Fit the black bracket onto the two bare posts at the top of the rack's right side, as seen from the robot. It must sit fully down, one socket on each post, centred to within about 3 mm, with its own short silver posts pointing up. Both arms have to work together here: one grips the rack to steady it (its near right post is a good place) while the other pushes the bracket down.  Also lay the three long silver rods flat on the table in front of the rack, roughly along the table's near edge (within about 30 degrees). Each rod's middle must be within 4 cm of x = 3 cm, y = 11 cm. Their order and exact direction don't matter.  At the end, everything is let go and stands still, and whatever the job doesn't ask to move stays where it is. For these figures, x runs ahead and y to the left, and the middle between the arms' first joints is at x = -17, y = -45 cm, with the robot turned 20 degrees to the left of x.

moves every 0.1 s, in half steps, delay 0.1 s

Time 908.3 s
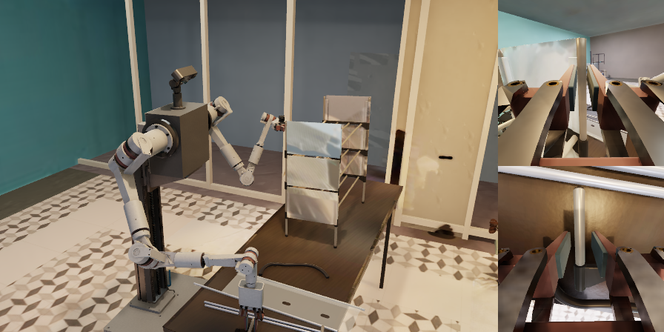C520 R502775576500600507597502478026e416702579 L543634750508486401401505491013e497715799

R500506500
R498506501
R500500500
hold
R500500500
hold
R500498500500500500474
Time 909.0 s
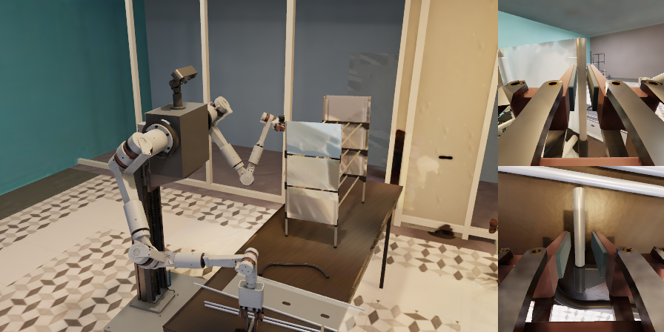C520 R502775576500600507597501478026e416702579 L543634750508486401401505491013e497715799

R498498501500500500474
R498500501500500500485
R500500500500500500489
R500500500500500500489
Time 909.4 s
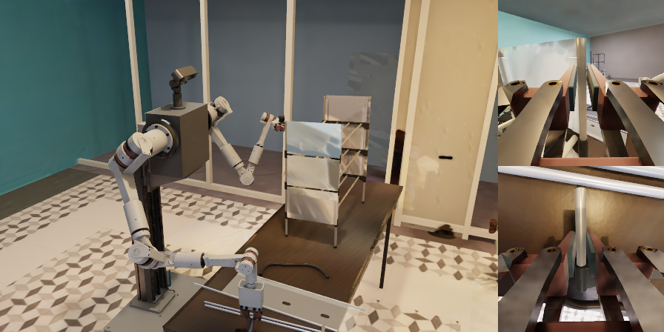C520 R502775577501600506597501478012e415702579 L543634750508486401401505491013e497715799

R500500500500500500489
R500492500
R500484500
R502470499
R502458499
R504442499
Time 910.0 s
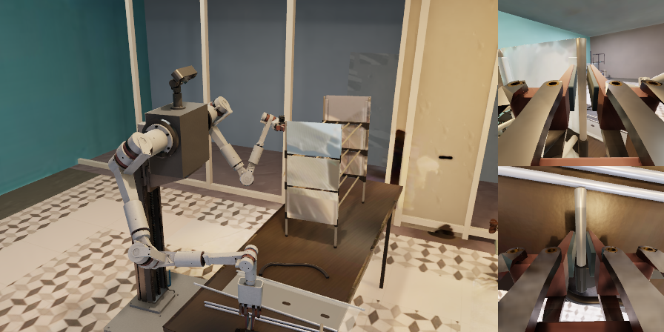C520 R501771577499600507598502478012e416702579 L543634750508486401401505491013e497715799

R502434499
R504460499
R503490497
hold
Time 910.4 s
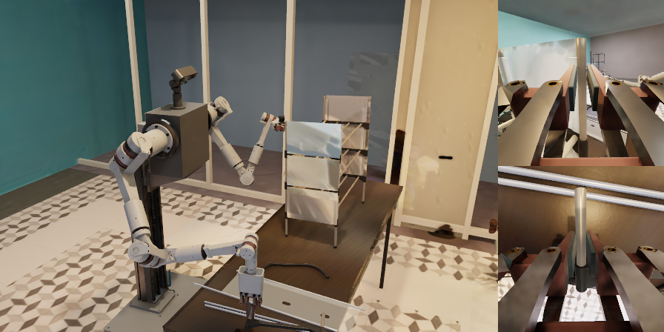C520 R502761577500600507598502478012e417699577 L543634750508486401401505491013e497715799

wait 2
R504480516
R507462531502500499490
R513444546513500495490
R515434558521500492490
